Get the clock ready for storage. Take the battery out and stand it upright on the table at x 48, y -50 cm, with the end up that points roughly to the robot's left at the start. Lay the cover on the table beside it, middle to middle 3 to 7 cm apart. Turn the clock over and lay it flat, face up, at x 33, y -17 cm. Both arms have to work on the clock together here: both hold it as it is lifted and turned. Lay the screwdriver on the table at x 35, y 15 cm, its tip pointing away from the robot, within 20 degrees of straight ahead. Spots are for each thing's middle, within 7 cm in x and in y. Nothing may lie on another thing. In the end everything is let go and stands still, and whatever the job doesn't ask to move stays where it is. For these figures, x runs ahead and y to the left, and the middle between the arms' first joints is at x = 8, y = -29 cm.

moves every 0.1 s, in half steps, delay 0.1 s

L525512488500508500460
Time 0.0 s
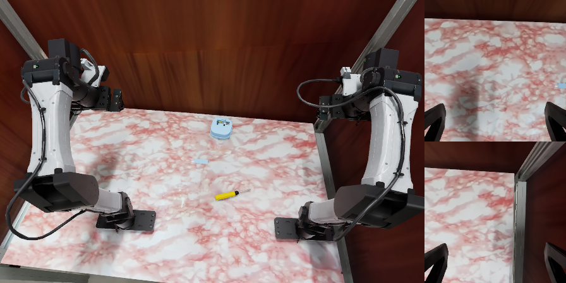C557 R595634359503590544600499497098 L419635367503589545600498496098

L549526475497518500460
L546520475500516500473
L552510473504516501491
L559514471507518501495
L569522464503522500500
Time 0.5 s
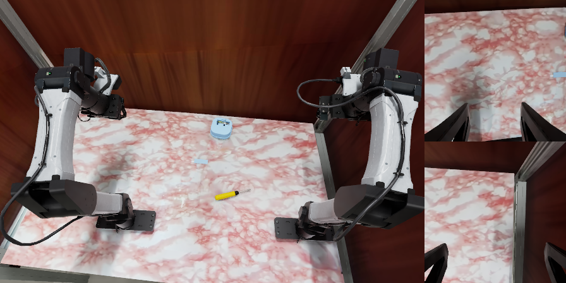C557 R595634359503590544600499497098 L428641363508591541599498485050

L549516473503514500500
L549516473503514500500
L556522471504516501500
L566526464503520500500
L549518473503514500500
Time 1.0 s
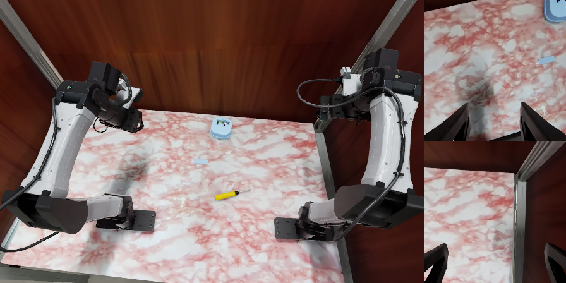C557 R595634359503590544600499497098 L441647357515592537595497468050

L548518474503512500500
L555524473503514500500
L565528465503518500500
L545520474503512500500
L545520474503512500500
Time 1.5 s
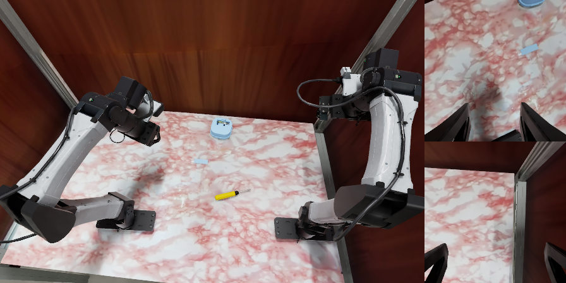C557 R595634359503590544600499497098 L454654350520592533588497453050

L552522473504514499500
L563528467503518500500
L546520475503512500500
L546522475503512500500
L553530474503514500500
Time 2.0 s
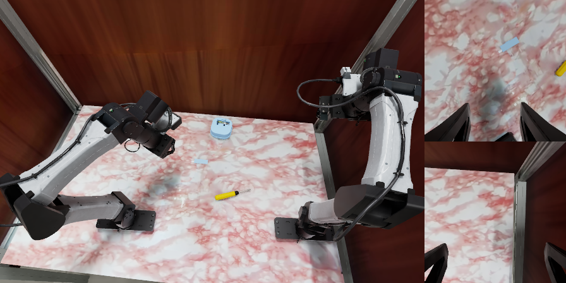C557 R595634359503590544600499497098 L466659344524592530581498441050

L563538470499518501500
L546532478499512501500
L548532477500512503500
L555534473500516503500
L565540468500520503500
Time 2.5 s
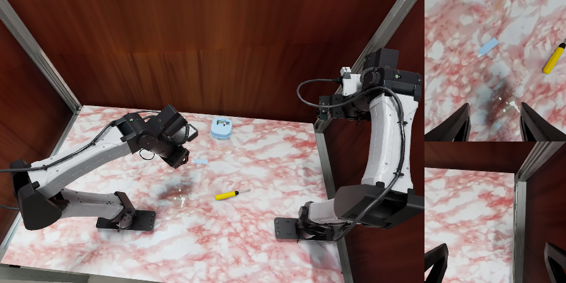C557 R595634359503590544600499497098 L478666339528592526571498430050

L546534475500514503500
L545534477500514503500
L552536475501516501500
L563546470500522503500
L545538474500516506500
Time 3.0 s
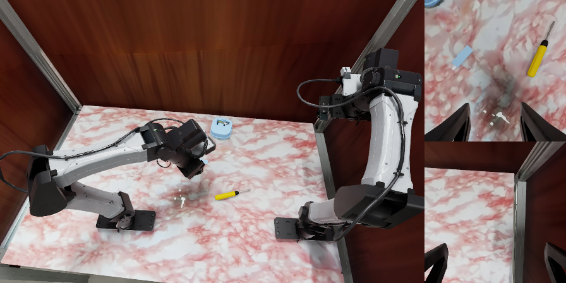C557 R595634359503590544600499497098 L490674333531593521560498420050

L545538474500518506500
L552540473501520501500
L562548468500524503500
L544540473500520506500
L544544473501522504500
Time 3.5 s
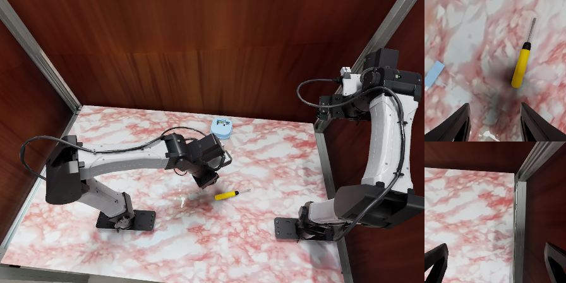C557 R595634359503590544600499497098 L501683328531594516550499413050

L548540474501522499500
L546542473501524501500
L535542473499522504500
L527530479500516503500
L522524483500514500500
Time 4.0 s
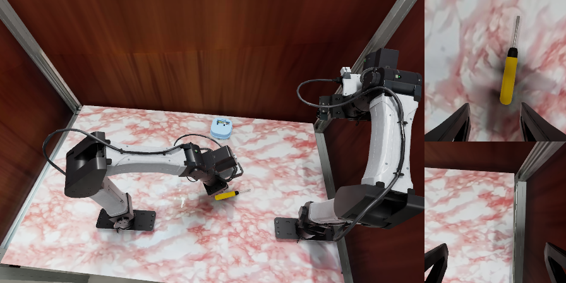C557 R595634359503590544600499497098 L509691324531594513539500408050

L518520484499514499500
L514522486499514501500
L510524484497512503500
L511522483499512501500
L511520483497512500500
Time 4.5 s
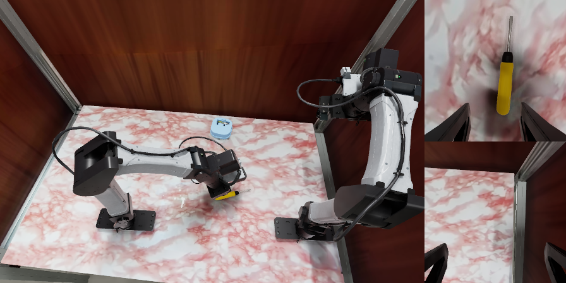C557 R595634359503590544600499497098 L512695323531594512534501406050

L510522484497512500500
L508520486497510500500
L506516486497508500500
L504510487497506500500
L504506487
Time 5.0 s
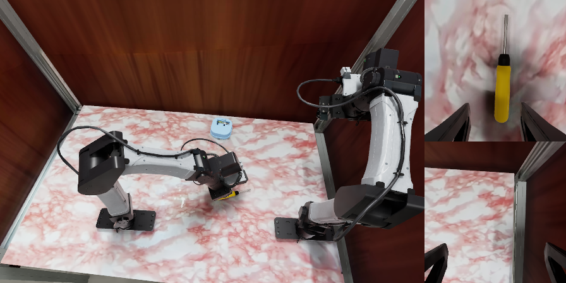C557 R595634359503590544600499497098 L513698323531594511531501405050

L504506487
L504506487
L504506487
L504504490
L503502494
hold
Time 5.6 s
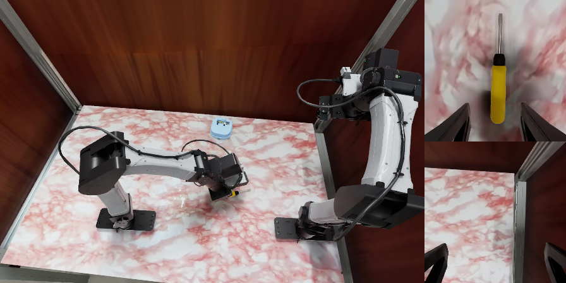C557 R595634359503590544600499497098 L513698321531594509529500404050

hold
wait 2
L506514500500504500500
L511528497500508500500
L506528497501508501500
L499530496
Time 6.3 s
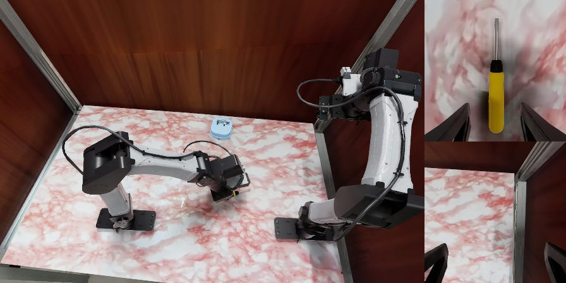C557 R595634359503590544600499497098 L515701321533594509526500404050

L499526499
L497526500
L494520500
L494516500
L497516500
